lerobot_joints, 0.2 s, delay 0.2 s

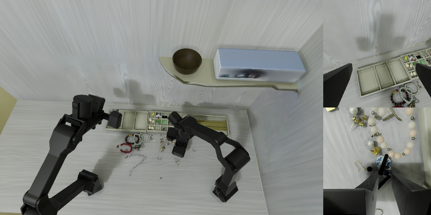R joints -8 104 62 -49 0 -33, 236 -121 12, -1 -1 -100, 95 -32 0, 14. L joints 42 57 68 -49 0 1, 281 226 295, 75 -23 -62, -30 -95 -1, 86. Camera -91 -5 986, 49 0 -87, 4 -100 2
{"right_j1.pos": -8.2, "right_j2.pos": 104.1, "right_j3.pos": 61.9, "right_j4.pos": -48.6, "right_j5.pos": 0.1, "right_j6.pos": -32.7, "right_grip.pos": 17, "left_j1.pos": 42.3, "left_j2.pos": 56.7, "left_j3.pos": 68.0, "left_j4.pos": -49.3, "left_j5.pos": -0.4, "left_j6.pos": 1.0, "left_grip.pos": 100}

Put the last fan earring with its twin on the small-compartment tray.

{"right_j1.pos": -8.0, "right_j2.pos": 100.8, "right_j3.pos": 67.1, "right_j4.pos": -57.5, "right_j5.pos": 0.1, "right_j6.pos": -32.4, "right_grip.pos": 10, "left_j1.pos": 42.3, "left_j2.pos": 56.7, "left_j3.pos": 68.0, "left_j4.pos": -49.3, "left_j5.pos": -0.4, "left_j6.pos": 1.0, "left_grip.pos": 100}
